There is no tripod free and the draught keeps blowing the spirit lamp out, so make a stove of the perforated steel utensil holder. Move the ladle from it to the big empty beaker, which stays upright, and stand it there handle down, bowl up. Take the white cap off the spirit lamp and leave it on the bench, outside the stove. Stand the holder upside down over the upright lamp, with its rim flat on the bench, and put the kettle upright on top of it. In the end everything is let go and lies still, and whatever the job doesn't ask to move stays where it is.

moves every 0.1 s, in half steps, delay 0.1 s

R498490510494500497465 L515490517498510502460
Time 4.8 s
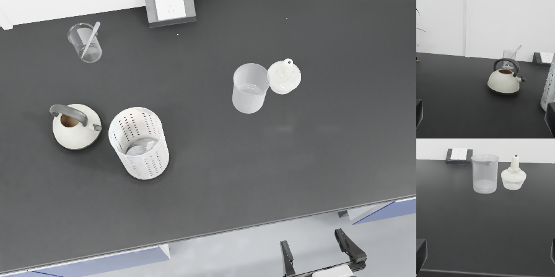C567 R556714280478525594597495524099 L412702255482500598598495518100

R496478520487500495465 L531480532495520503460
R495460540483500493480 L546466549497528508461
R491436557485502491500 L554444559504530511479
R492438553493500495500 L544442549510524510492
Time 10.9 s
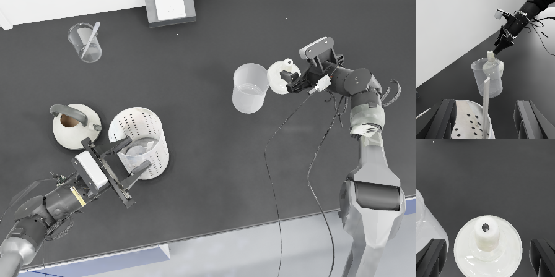C567 R558721389456564563582501557065 L468694321577510563559525424045

R488518522 L520514522
R488516520 L519512520
R490514519 L517512517
R490514519 L516510515
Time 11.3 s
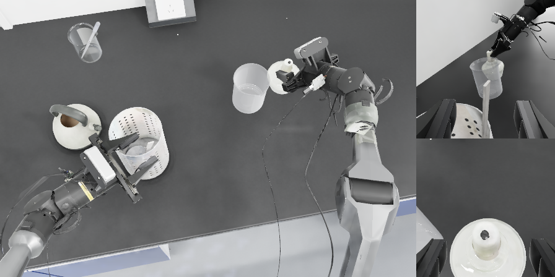C567 R556724391456564563582501557065 L471696324577510563559525423045

R489512516 L516510515
R489512516 L516510515498498502500
R491508515 L512508512
R494504511 L508508510
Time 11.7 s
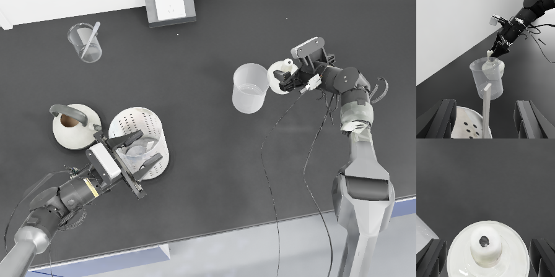C567 R555727393456565562582501557065 L473696326577510563559525423045

R496500509 L505506507
R499496508 L503504505
R499496508 L504504503
R499498506 L504504503
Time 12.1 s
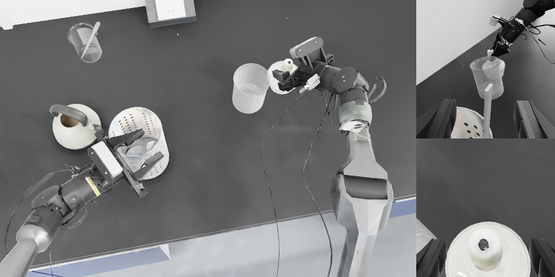C567 R555727393456564562582501557065 L473697326577510563560525424045

R497498506 L504504503
R497498504
R497498504
hold
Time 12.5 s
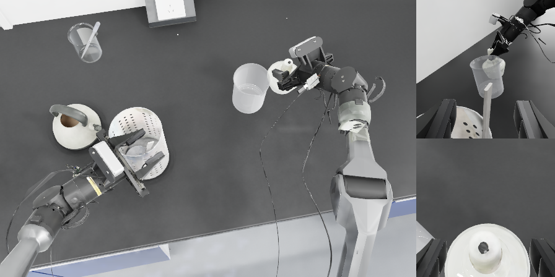C567 R555727394456564563582500557065 L473697326576511563560524424045

hold
hold
hold
R502500500498500502460 L500500500500500500460
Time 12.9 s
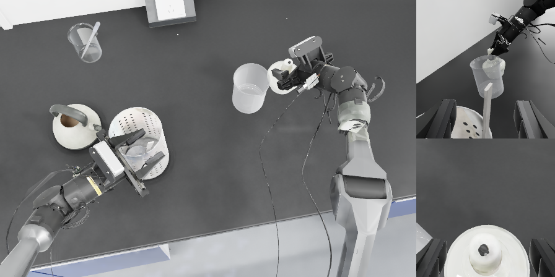C567 R555726394457564563582500557065 L473697326576511563560524424045

R502500500498500502460 L500500500500500500460
R498500498498500502470 L500498500500500500471
R497502495498500502489 L500500500500500500490
R499502496498500500493
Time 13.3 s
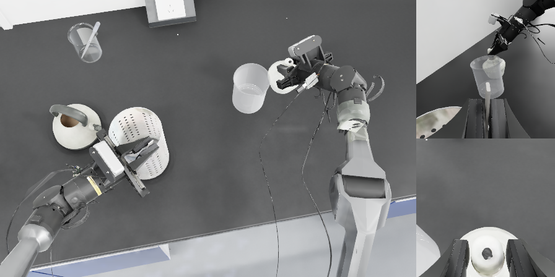C567 R554726394456564563582500557027 L473697326576511564560525424003

R499504496498500500493
R498502498500500500493
R500474498502502502490 L510474502507494497498
R500446498502506502490 L519448506511486494498
